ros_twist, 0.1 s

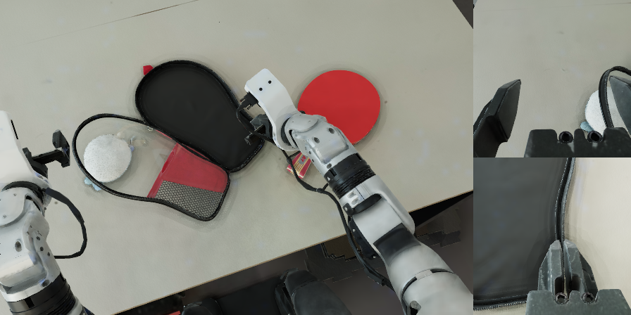R 432 -109 16, 65 28 -70, 39 -92 -1, 3. L 440 255 158, 89 3 -46, 3 -100 -2, 84. Camera 93 50 701, 38 -13 -92, -33 -94 0

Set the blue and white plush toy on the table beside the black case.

right_twist: {linear: {x: -0.138, y: 0.048, z: 0.007}, angular: {x: -0.04, y: -0.05, z: -0.29}}
right_gripper: {position: 0.000}
left_twist: {linear: {x: 0.002, y: -0.070, z: -0.025}, angular: {x: -0.02, y: 0.18, z: -0.31}}
left_gripper: {position: 0.084}
